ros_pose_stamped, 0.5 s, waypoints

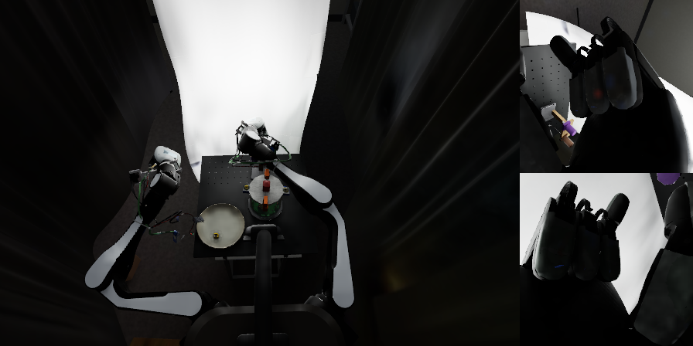R 611 15 213, 4 24 -97, -99 13 -1, 39, tips 39 104 70, 43 42 78, 23 76 1, 39 72 -12, 53 71 -25. L 473 365 217, 0 0 -100, 100 0 0, 28, tips 33 -100 76, 36 -50 82, 15 -76 10, 30 -76 -4, 44 -76 -15. Camera -127 35 1157, 54 -3 -84, -4 -100 1
right_pose: {position: {x: 0.6115, y: 0.0145, z: 0.2130}, orientation: {x: -0.654, y: 0.747, z: 0.076, w: 0.093}}
right_gripper: {position: 0.0389}
right_thumb: {thumb_x: 0.0388, thumb_y: 0.1038, thumb_z: 0.0698}
right_index: {index_x: 0.0432, index_y: 0.0417, index_z: 0.0782}
right_middle: {middle_x: 0.0231, middle_y: 0.0758, middle_z: 0.0006}
right_ring: {ring_x: 0.0387, ring_y: 0.0721, ring_z: -0.0118}
right_little: {little_x: 0.0533, little_y: 0.0711, little_z: -0.0249}
left_pose: {position: {x: 0.4726, y: 0.3650, z: 0.2171}, orientation: {x: 0.706, y: 0.708, z: 0.000, w: 0.002}}
left_gripper: {position: 0.0278}
left_thumb: {thumb_x: 0.0329, thumb_y: -0.1002, thumb_z: 0.0762}
left_index: {index_x: 0.0361, index_y: -0.0498, index_z: 0.0824}
left_middle: {middle_x: 0.0147, middle_y: -0.0764, middle_z: 0.0098}
left_ring: {ring_x: 0.0305, ring_y: -0.0763, ring_z: -0.0038}
left_little: {little_x: 0.0439, little_y: -0.0764, little_z: -0.0148}

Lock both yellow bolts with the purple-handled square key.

right_pose: {position: {x: 0.6115, y: 0.0175, z: 0.2380}, orientation: {x: -0.651, y: 0.748, z: 0.081, w: 0.097}}
right_gripper: {position: 0.0456}
right_thumb: {thumb_x: 0.0388, thumb_y: 0.1037, thumb_z: 0.0698}
right_index: {index_x: 0.0432, index_y: 0.0418, index_z: 0.0782}
right_middle: {middle_x: 0.0231, middle_y: 0.0758, middle_z: 0.0005}
right_ring: {ring_x: 0.0387, ring_y: 0.0722, ring_z: -0.0118}
left_pose: {position: {x: 0.4728, y: 0.3613, z: 0.2176}, orientation: {x: 0.711, y: 0.703, z: 0.002, w: 0.001}}
left_gripper: {position: 0.0326}
left_thumb: {thumb_x: 0.0330, thumb_y: -0.0988, thumb_z: 0.0759}
left_index: {index_x: 0.0361, index_y: -0.0512, index_z: 0.0819}
left_middle: {middle_x: 0.0148, middle_y: -0.0765, middle_z: 0.0099}
left_ring: {ring_x: 0.0305, ring_y: -0.0763, ring_z: -0.0037}
